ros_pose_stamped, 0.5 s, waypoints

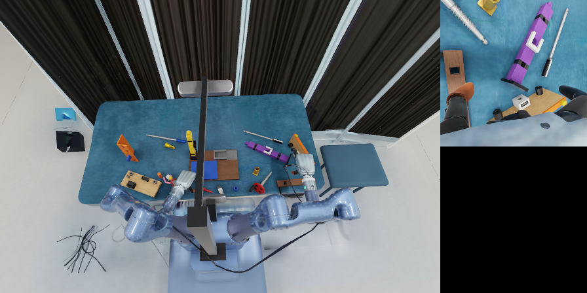R 322 -418 174, 46 28 -84, 88 1 48, 102, tips -1 74 136, -7 164 134, -13 79 74, -29 85 66, -47 88 59. L 263 89 49, -15 -49 -86, 94 -34 3, 39, tips -1 98 119, 14 134 135, 23 76 91, 36 82 76, 55 87 71. Camera -157 -29 1265, 47 -2 -88, -5 -100 -1
right_pose: {position: {x: 0.3221, y: -0.4175, z: 0.1742}, orientation: {x: 0.651, y: 0.705, z: 0.270, w: 0.077}}
right_gripper: {position: 0.1020}
right_thumb: {thumb_x: -0.0006, thumb_y: 0.0737, thumb_z: 0.1360}
right_index: {index_x: -0.0072, index_y: 0.1644, index_z: 0.1340}
right_middle: {middle_x: -0.0128, middle_y: 0.0786, middle_z: 0.0738}
right_ring: {ring_x: -0.0289, ring_y: 0.0846, ring_z: 0.0658}
right_little: {little_x: -0.0466, little_y: 0.0876, little_z: 0.0588}
left_pose: {position: {x: 0.2627, y: 0.0888, z: 0.0489}, orientation: {x: 0.790, y: 0.552, z: -0.208, w: 0.165}}
left_gripper: {position: 0.0390}
left_thumb: {thumb_x: -0.0010, thumb_y: 0.0978, thumb_z: 0.1185}
left_index: {index_x: 0.0144, index_y: 0.1339, index_z: 0.1352}
left_middle: {middle_x: 0.0228, middle_y: 0.0757, middle_z: 0.0914}
left_ring: {ring_x: 0.0364, ring_y: 0.0816, ring_z: 0.0755}
left_little: {little_x: 0.0548, little_y: 0.0874, little_z: 0.0714}

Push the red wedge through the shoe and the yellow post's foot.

left_pose: {position: {x: 0.2642, y: 0.0900, z: 0.0151}, orientation: {x: 0.793, y: 0.553, z: -0.198, w: 0.159}}
left_gripper: {position: 0.0362}
left_thumb: {thumb_x: -0.0010, thumb_y: 0.0977, thumb_z: 0.1186}
left_index: {index_x: 0.0144, index_y: 0.1340, index_z: 0.1352}
